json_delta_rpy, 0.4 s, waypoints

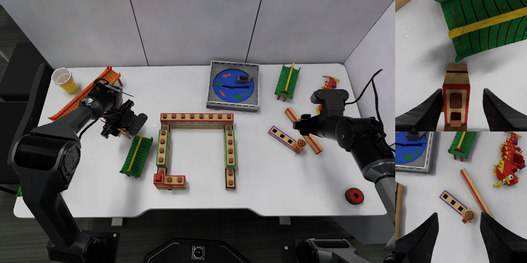R 330 -307 209, 53 0 -85, 0 -100 0, 51. L 383 273 65, 5 12 -99, -87 48 2, 51. Camera 2 -5 852, 42 2 -91, 1 -100 -2

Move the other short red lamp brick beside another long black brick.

{"right": {"position": {"x": -2.2, "y": -27.6, "z": -5.8}, "rotation": {"roll": 0.0, "pitch": -0.2, "yaw": -5.0}}, "left": {"position": {"x": 10.2, "y": 3.6, "z": 46.4}, "rotation": {"roll": -4.2, "pitch": -4.4, "yaw": 34.3}, "grip": 0.52}}
